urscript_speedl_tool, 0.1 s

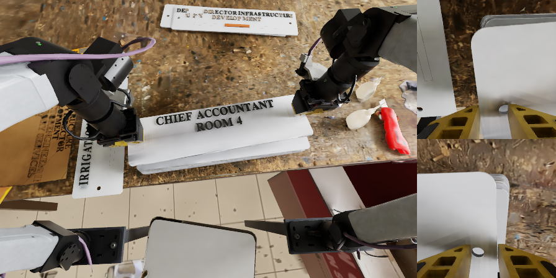R 258 454 259, -13 99 -5, 98 14 14, 22. L -179 453 172, 11 99 -6, 98 -10 17, 23. Camera 554, 2 93 36, 100 -2 0

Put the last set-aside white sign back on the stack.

speedl(in_tool([-0.012, 0.007, 0.012, 0.00, 0.00, 0.00]), a=5) # right
rq_move(195) # right
speedl(in_tool([-0.015, -0.005, 0.017, -0.03, 0.04, 0.01]), a=5) # left
rq_move(195) # left
